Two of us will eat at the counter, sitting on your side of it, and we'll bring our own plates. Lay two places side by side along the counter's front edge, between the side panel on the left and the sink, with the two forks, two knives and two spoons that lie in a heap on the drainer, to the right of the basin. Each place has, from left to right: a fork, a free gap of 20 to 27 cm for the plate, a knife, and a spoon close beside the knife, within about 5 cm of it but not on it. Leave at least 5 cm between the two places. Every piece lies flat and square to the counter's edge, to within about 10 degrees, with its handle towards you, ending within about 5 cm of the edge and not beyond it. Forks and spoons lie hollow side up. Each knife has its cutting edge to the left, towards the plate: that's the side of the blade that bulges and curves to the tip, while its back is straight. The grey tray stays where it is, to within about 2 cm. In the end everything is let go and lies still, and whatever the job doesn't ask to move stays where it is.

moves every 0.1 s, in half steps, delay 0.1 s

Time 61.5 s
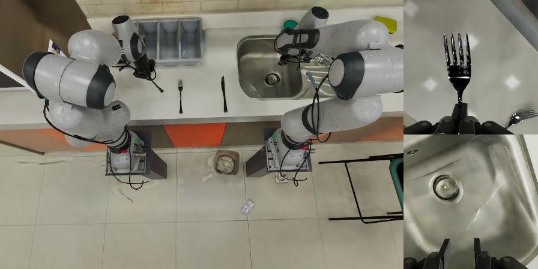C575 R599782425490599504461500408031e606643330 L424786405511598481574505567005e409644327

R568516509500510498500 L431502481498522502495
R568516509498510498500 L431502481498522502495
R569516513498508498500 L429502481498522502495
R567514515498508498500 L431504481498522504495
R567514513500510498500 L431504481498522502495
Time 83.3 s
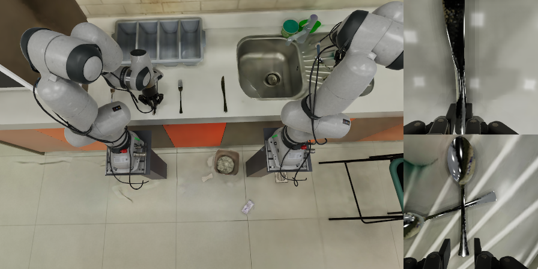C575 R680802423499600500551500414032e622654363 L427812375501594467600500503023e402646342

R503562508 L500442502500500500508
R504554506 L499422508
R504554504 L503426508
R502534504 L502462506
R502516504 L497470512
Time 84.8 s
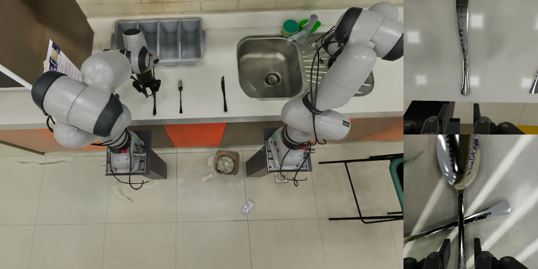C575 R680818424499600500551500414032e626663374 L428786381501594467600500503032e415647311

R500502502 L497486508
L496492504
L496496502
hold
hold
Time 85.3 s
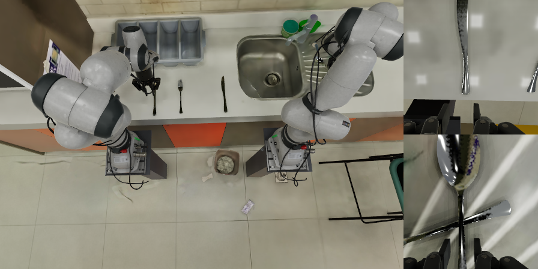C575 R680818425499600500551500414032e627663374 L427784382501594467600500502032e415647310

hold
hold
hold
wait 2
R500500500498500498469
R500500500498500498469
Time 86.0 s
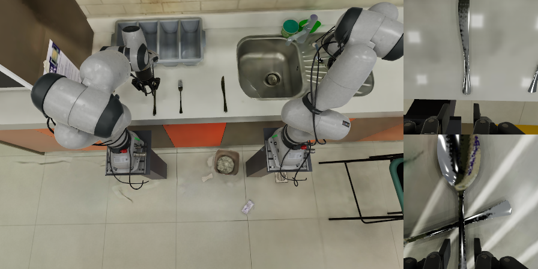C575 R680818425500600500551500414029e627663374 L427784382501594467600500502032e415647310

R500500500498500500471
R502498498500500500481
R502490498500500500487
R498484500500498500488
R496450500500498500488
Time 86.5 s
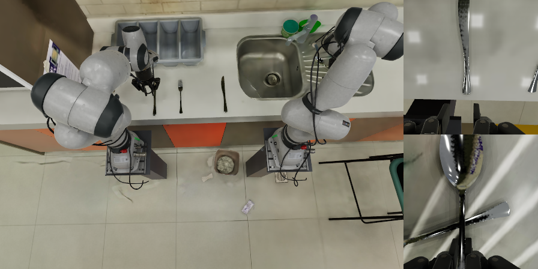C575 R681817425500600500552500414013e626661372 L427784382501594467600500502032e415647310

R498422496
R496404496
R494410496
R496452496
R498486496
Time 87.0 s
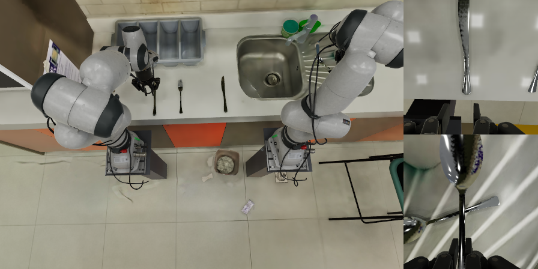C575 R681797425500600500552500415013e621654362 L427784382501594467600500502032e415647310

R498508496
R500504500
hold
hold
hold
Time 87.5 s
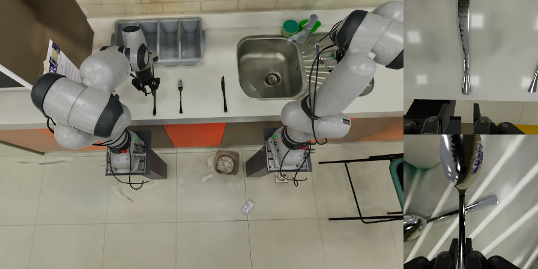C575 R681798425500600500552500415013e620652360 L427784382501594467600500502032e415647310

hold
R472488502500496500490
R446476504500490498490
R427466505500488498490
R434468501500488498490
R442472502500488498490
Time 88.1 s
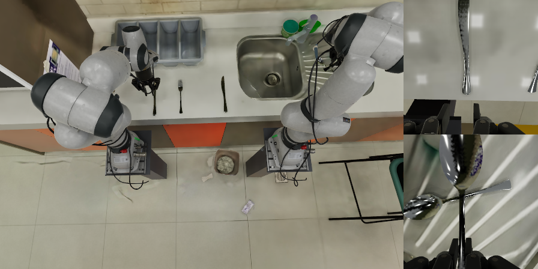C575 R668793426501600500559500419013e616649354 L427784382501594467600500502032e415647310

R438472503500488498490
R434472503500488498490
R436472501500488498490
R438472501500488498490
R434472501500488498490
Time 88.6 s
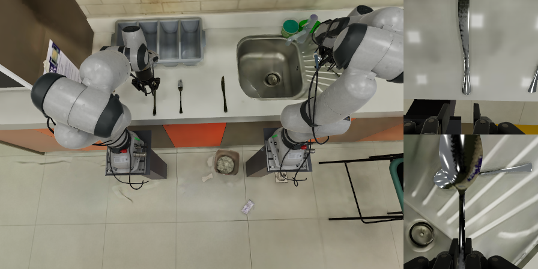C575 R651785427502600501568499426012e612645343 L427784382501594467600500502032e415647310

R434474501500486498490
R434476499500486498490
R434478497500488498490
R432478495500488496490
R432480495500488496490
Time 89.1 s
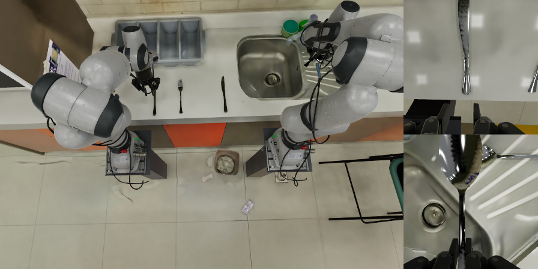C575 R634779427504600501576498435012e608643333 L427784382501594467600500502032e415647310

R432482493498488498490
R434484491498488498490
R432484491500488498490
R431486489500488498490
R431490485500488498490
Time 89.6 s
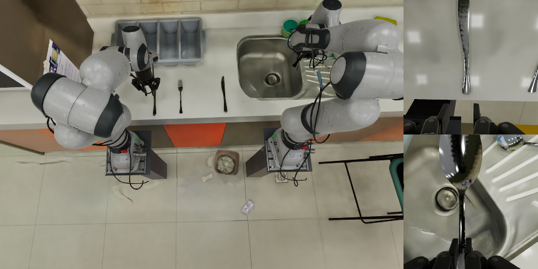C575 R616775424505600501583496445012e606643325 L427784382501594467600500502032e415647310

R433490487500488498490
R433494483500488498490
R433496481500488500490
R431498481500488500490
R432502477500488500490
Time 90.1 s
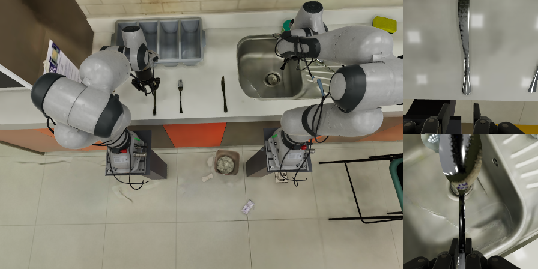C575 R598774420507600502589495455012e605643320 L427784382501594467600500502032e415647310

R432504473500488498490
R434506473500488498490
R436508471500488498490
R436514469500488500490
R438516467500488500490
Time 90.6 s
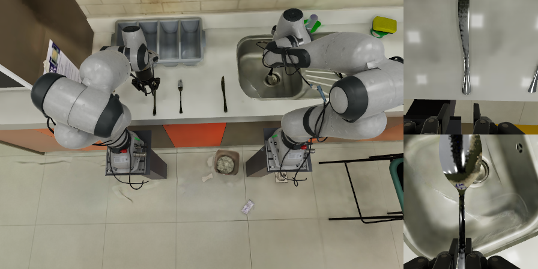C575 R581776413508600502594493466012e604643317 L427784382501594467600500502032e415647310

R440518467500488500490
R442520466500488498490
R443522464500488498490
R441526463500490500490
R443526464500490500490
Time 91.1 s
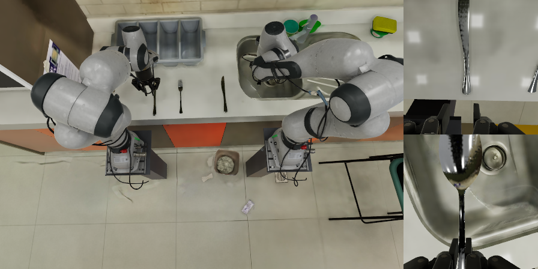C575 R567781403509600503597492477012e602643317 L427784382501594467600500502032e415647310

R445526464500488500490
R443526462500488500490
R441526463500488500490
R443526464500488498490
R443528464498488498490
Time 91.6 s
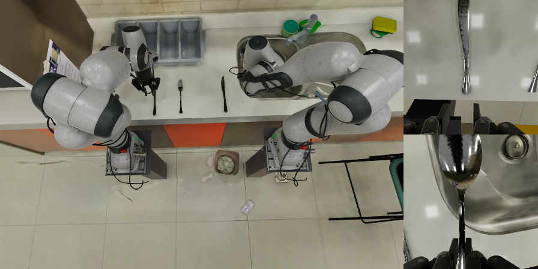C575 R552787393510599504599491488012e599643320 L427784382501594467600500502032e415647310

R444528466498488500490
R444530466500488500490
R452542470500490500490
R458552473500490498490
R463556481500492500490
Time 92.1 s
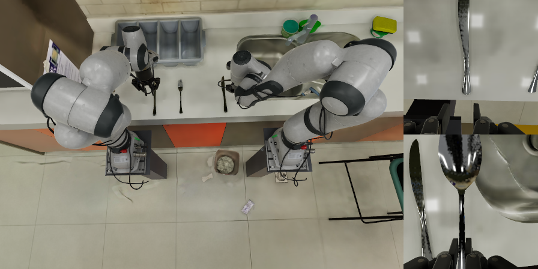C575 R540797384511599504599489499012e592643329 L427784382501594467600500502032e415647310

R477534492
R490528499
R496528502
R494538500
R494532502
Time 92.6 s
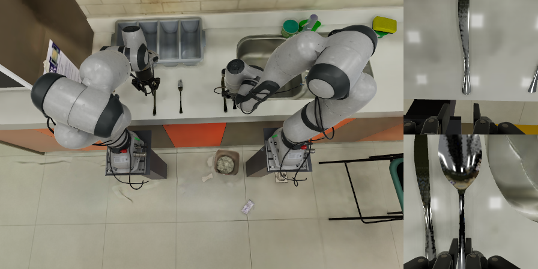C575 R537806382511599504599489500012e586646340 L427784382501594467600500502032e415647310

R496520504
R496516500
R496516500
R496516502
R494516502
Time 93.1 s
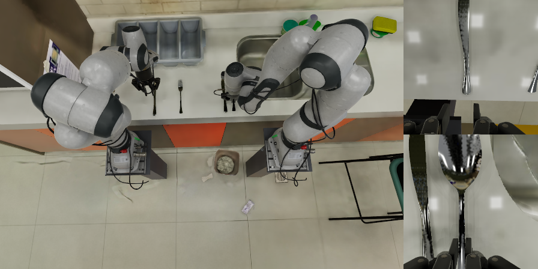C575 R537810382511599505599489500012e584648347 L427784382501594467600500502032e415647310

R494516502
R496510500
R496504500
hold
hold
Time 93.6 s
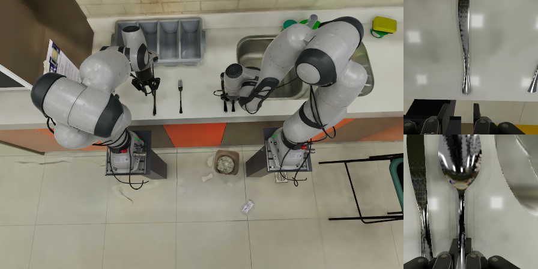C575 R536812382510599505599489500012e583649350 L427784382501594467600500502032e415647310

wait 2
R498498500500500500517
R500496500498500500517
R500468500498500500517
R502440500500500500508
R508424503500496500500
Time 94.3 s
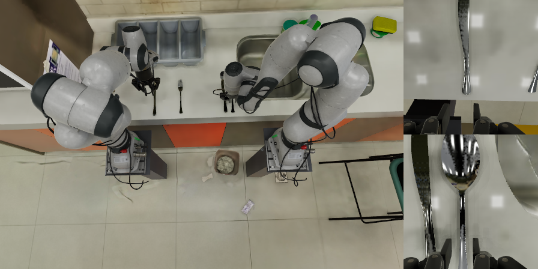C575 R536806383510599504600490500030e585647344 L427784382501594467600500502032e415647310

R514428501498494500500
R527446518496492500500
R538454529498490500500
R553476538498490502500
R557492542498490502500
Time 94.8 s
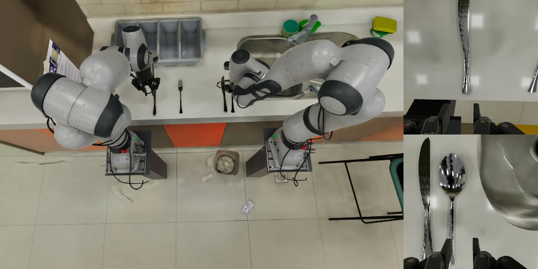C575 R543792388509599504599490508029e593643327 L427784382501594467600500502032e415647310

R559502545498490502500
R555504546498490502500
R555504544498490502500
R557504546500490500500
R557504548500488500500
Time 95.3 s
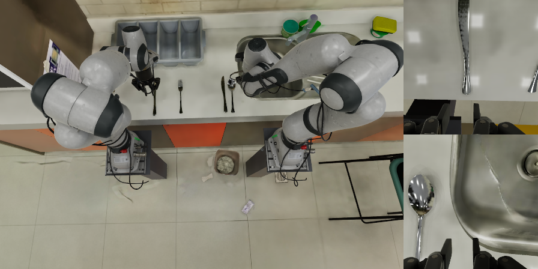C575 R557792399508600503598492517029e596643328 L427784382501594467600500502032e415647310

R557504546498488500500
R555504548498490502500
R555504548498490502500
R557504546498490502500
R557504544498490500500
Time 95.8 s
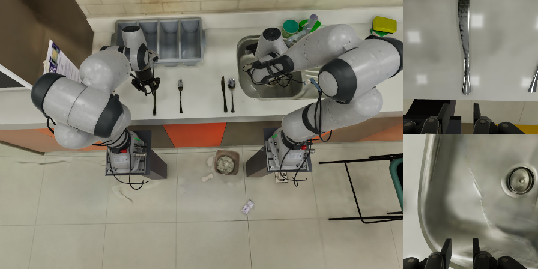C575 R572793411506600502596493526029e598643333 L427784382501594467600500502032e415647310

R559504543500490500500
R559506541500488500500
R563506539500488502500
R563504539498490502500
R564504535498490502500
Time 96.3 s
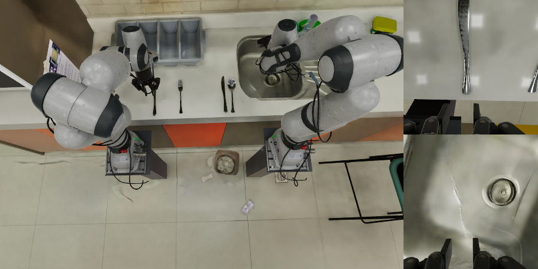C575 R585793420505600503594494534029e600644339 L427784382501594467600500502032e415647310

R564504533498490500500
R566506529498490500500
R566506527498490500500
R568506525498490502500
R568506523498490502500
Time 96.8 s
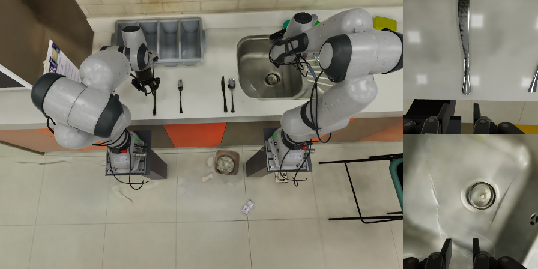C575 R604794428504600502590495544029e603645345 L427784382501594467600500502032e415647310

R569506521498490502500
R569506519498488500500
R569506517500488502500
R571506515500490502500
R571506513498490502500
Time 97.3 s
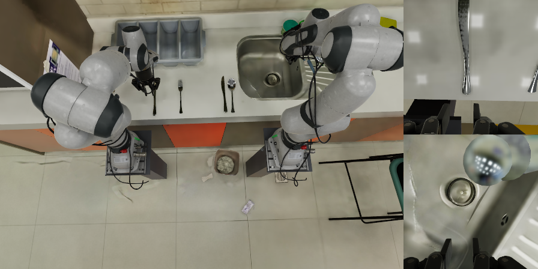C575 R621795433503600502585497552029e606646350 L427784382501594467600500502032e415647310

R569506513498490500500
R569506511498490502500
R572506507500490502500
R574506506498490502500
R572506505498490500500
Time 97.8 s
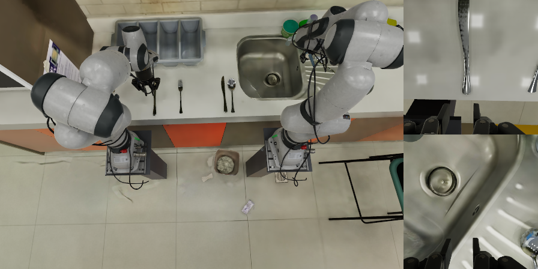C575 R639796435502600501580498560029e610648355 L427784382501594467600500502032e415647310

R572506505498490500500
R572506501500490502500
R572506499498490502500
R572506499498490502500
R570508499498490502500
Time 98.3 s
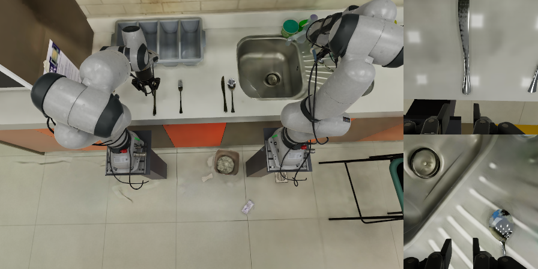C575 R656796436501600500575499566029e614651359 L427784382501594467600500502032e415647310

R572508497500490502500
R544506497500494500500
R536504499500494500500
R534504499500492500500
R550506498498494502500
